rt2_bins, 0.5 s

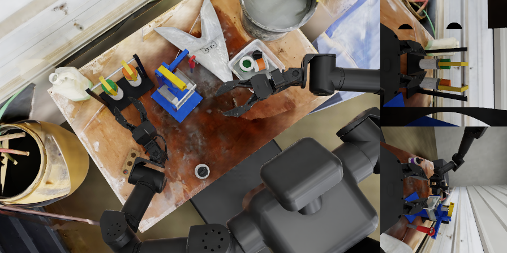R 334 -26 207, 23 94 -25, 97 -24 -2, 65. L 560 257 83, 98 6 -20, 6 -100 0, 57. Camera 226 175 1210, 10 -7 -99, -57 -82 0

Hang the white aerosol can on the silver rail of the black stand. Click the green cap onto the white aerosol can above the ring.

1 128 128 128 128 128 128 100 128 128 128 128 128 128 117
